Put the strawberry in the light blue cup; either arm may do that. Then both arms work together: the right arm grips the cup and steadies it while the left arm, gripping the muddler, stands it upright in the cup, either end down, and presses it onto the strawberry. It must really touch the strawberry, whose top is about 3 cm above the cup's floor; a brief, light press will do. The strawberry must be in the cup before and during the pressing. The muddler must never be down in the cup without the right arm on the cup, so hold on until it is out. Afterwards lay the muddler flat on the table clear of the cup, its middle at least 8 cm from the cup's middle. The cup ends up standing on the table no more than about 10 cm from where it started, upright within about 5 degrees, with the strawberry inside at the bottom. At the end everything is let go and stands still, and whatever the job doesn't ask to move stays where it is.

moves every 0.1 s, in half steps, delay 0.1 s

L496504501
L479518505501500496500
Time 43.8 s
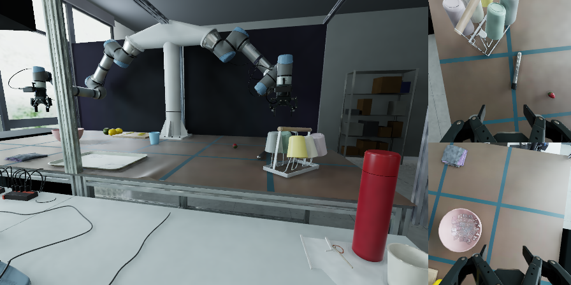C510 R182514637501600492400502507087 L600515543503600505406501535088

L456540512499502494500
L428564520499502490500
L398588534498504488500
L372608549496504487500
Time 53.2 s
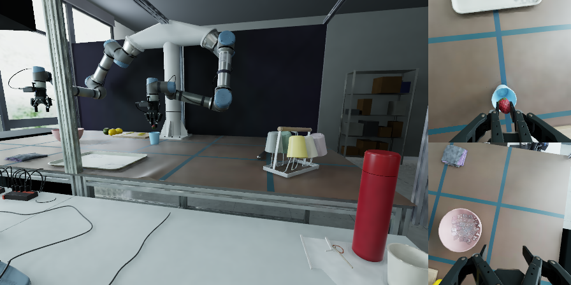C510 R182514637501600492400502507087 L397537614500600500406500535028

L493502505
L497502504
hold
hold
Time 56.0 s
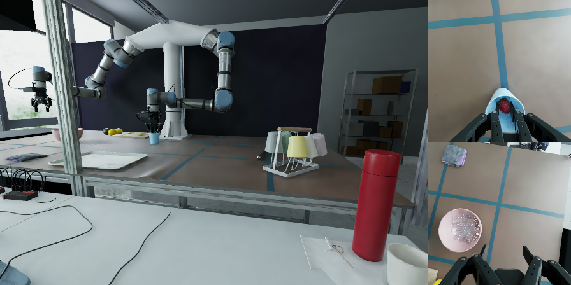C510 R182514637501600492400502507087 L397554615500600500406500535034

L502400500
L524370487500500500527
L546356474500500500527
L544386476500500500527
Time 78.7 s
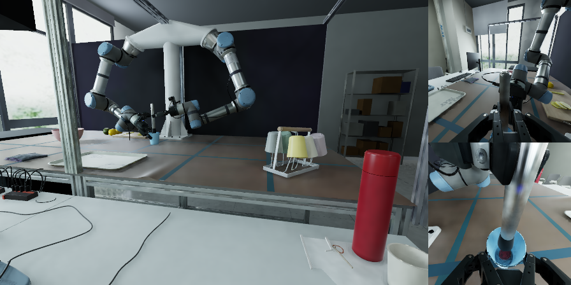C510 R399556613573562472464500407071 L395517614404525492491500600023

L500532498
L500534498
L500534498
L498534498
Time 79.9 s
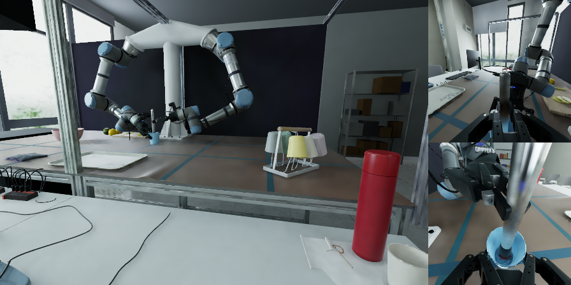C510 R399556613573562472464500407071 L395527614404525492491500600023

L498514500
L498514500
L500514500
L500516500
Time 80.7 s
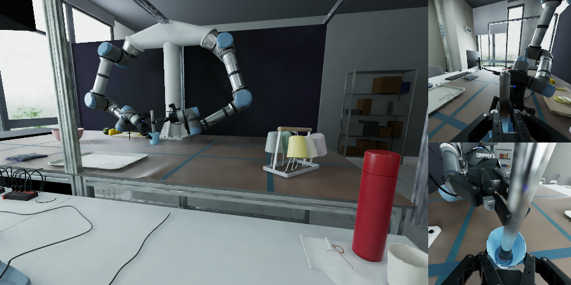C510 R399556613573562472464500407071 L394528614403524492491500600023

hold
L500494500
L500496500
L500456500
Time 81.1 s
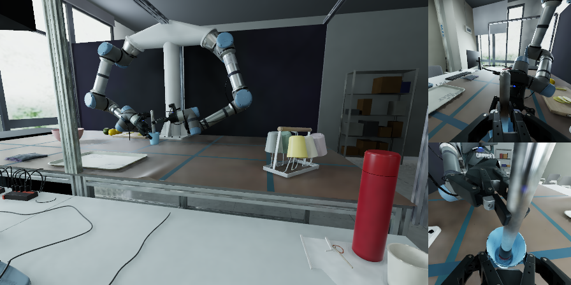C510 R399556613573562472464500407071 L394528614403524492491500600023

L500418500
L500380500
L500356498
L524370501502500484490
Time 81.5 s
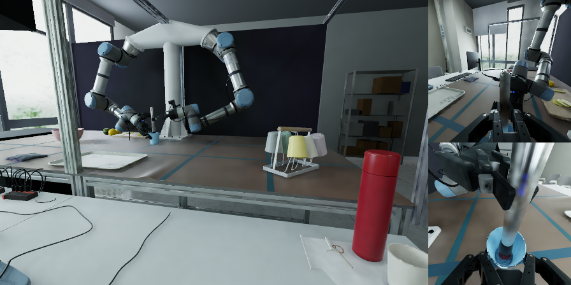C510 R399556613573562472464500407071 L394520614403524492491500600023

L546392502503500466490
L568414504505500450490
L582428506504500440490
L592436507505500434490
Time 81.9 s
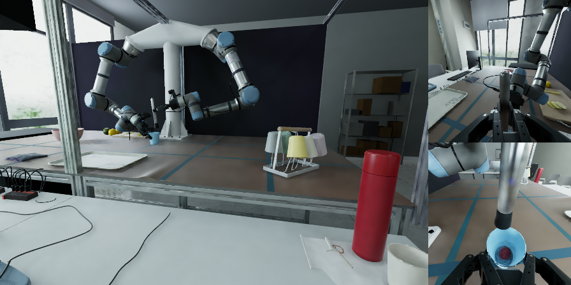C510 R399556613573562472464500407071 L398507614407535492492500600023

L596440507506500432490
L600442508506500430490
L600442508506500428490
L602442508506498428490
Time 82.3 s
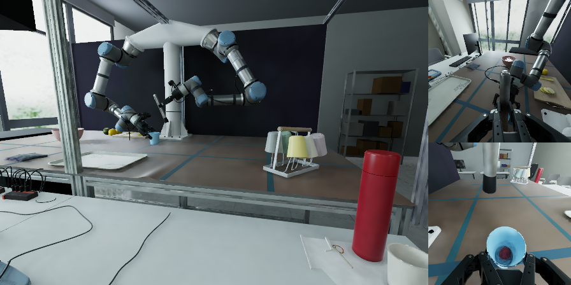C510 R399556613573562472464500407071 L409499615420560493492501600023

L602442508508498428490
L580456507506498446490
L556468506505500464490
L534480505503500480490
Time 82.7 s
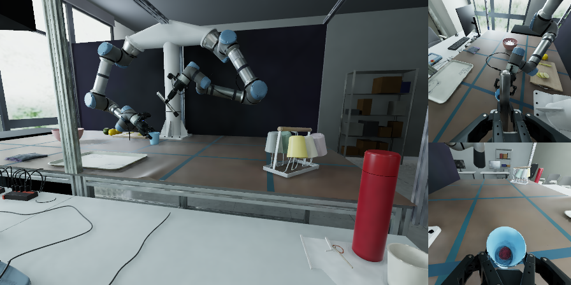C510 R399556613573562472464500407071 L420493616440580495492500600023

L518488503501500490490
L508494501
L504496501
hold
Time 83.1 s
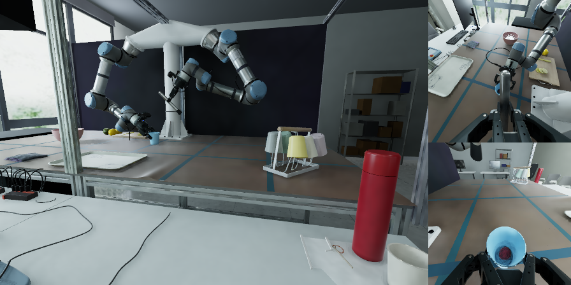C510 R399556613573562472464500407071 L423492616445583495492500600023

hold
hold
L503518496501500496490
L513568494501498482490
L534636491504498460490
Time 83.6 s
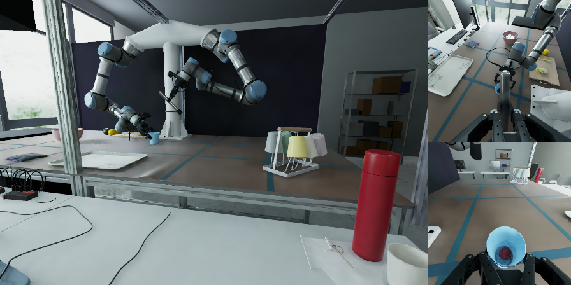C510 R399556613573562472464500407071 L423491616445584495491500600023

L562710493505496436490
L595766497508496414490
L585720502506498428490
L612730510508498418490
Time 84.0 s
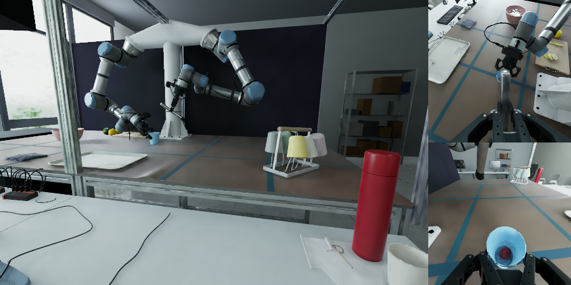C510 R399556613573562472464500407071 L429513615466594496490500600023

L633724519508500412490
L611674518508502430490
L624666524508502426490
L619638527507504434490
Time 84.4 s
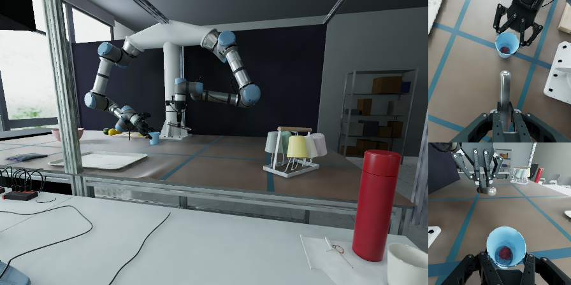C510 R399556613573562472464500407071 L442538616498600500490500599023

L604610525506504444490
L574576519504502460490
L547548513502502474490
L525526508502502486490
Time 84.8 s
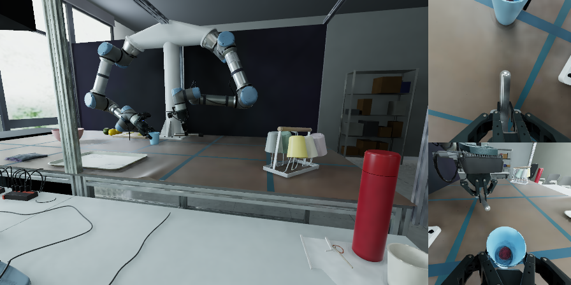C510 R399556613573562472464500407071 L454551619520598502491500600023

L514514504501500492490
L508508503
L504506503
L502506502
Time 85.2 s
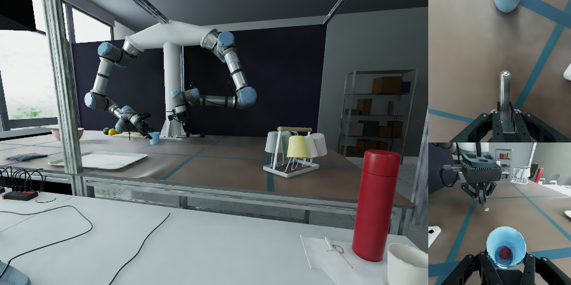C510 R399556613573562472464500407071 L457554620526597502491500600023

hold
hold
hold
hold
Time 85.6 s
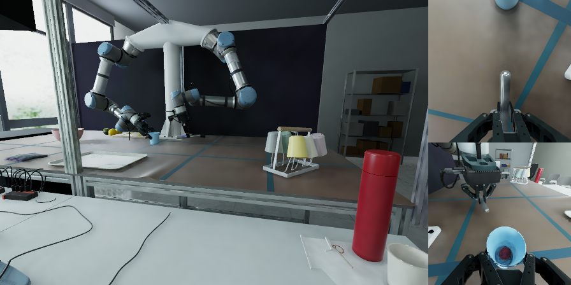C510 R399556613573562472464500407071 L457555620527596503491500600023

hold
R499500504500498500516 L498510500
R499500504500498500516 L500522498
R499500504500498500516 L500534498
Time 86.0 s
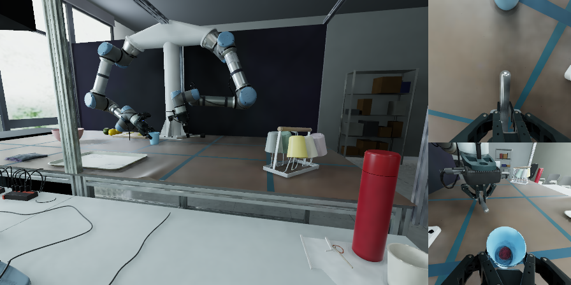C510 R399556613573562472464500407071 L457555620526596503491500600023

R499500504500498500516 L502542498
R500500502500500500515 L502546498
L502544498
L502540498
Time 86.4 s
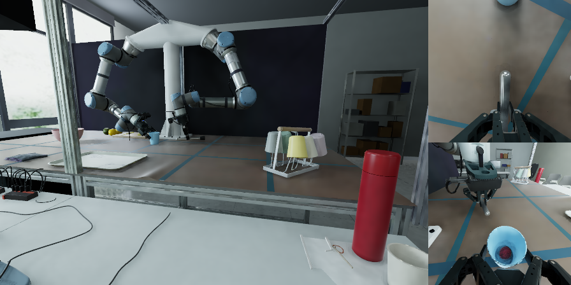C510 R398557614573562472464500407087 L456559620526597503491500600023

L502534498
L504526501
L504518501
L504510501500502500528
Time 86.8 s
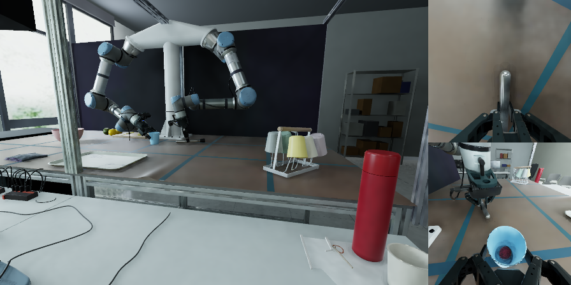C510 R398557614573562472464500407087 L456564620526597503491500600023

L502504498500502500528
L502502498500500500528
L502500498500500500528
R466472513 L490454497500500500540
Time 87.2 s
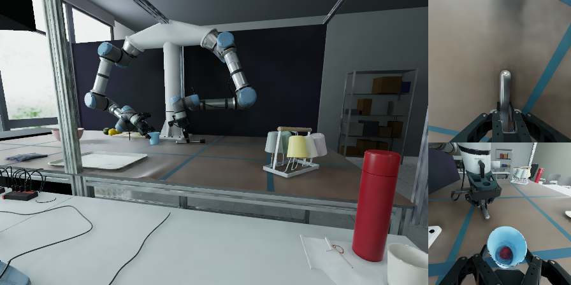C510 R399556614573562472464500407087 L457564620526597503491499600032

R432442527 L478408497500500500540
R397414540 L464362495500500500537
R374394547 L454332496500500500537
R398412538 L464364497500500500531
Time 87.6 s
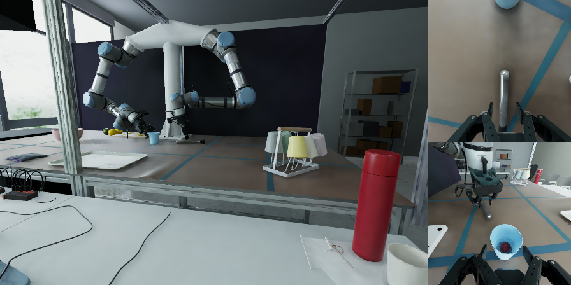C510 R392551616573562472464500407087 L455556620526597503491500600064

R428438526 L476402497500500500517
R458462514 L486442498
R479482507 L492470499
R490490503 L496484499
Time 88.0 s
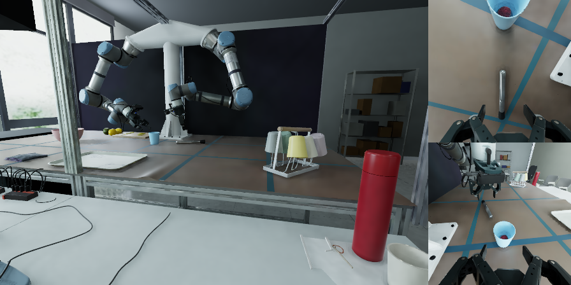C510 R382543620573562472464500407087 L451543619526596503491500600088

R496496499 L498490500
L498494500
hold
hold
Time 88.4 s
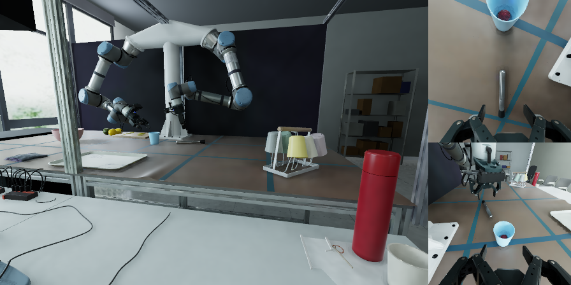C510 R381542621573562472464500407087 L451541619526596503491500600088

hold
hold
hold
hold
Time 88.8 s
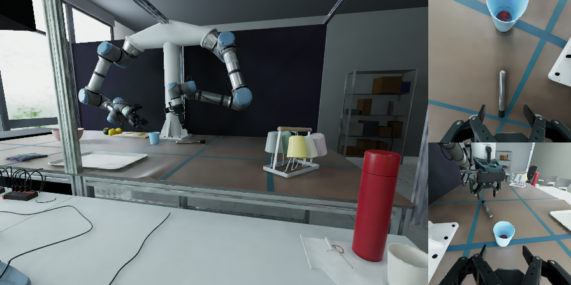C510 R381541620573562472464500407087 L451541619526597503491500600088

hold
hold
hold
hold
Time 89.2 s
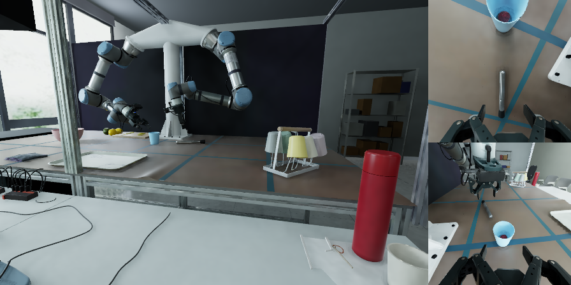C510 R381542620573562472464500407087 L450541619526597503491500600088

hold
hold
hold
hold
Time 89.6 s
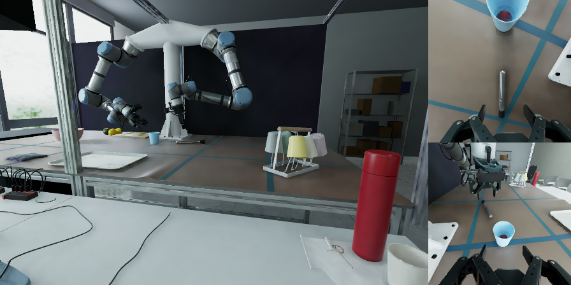C510 R381542620573562472464500407087 L451542619526597503491500600088

done
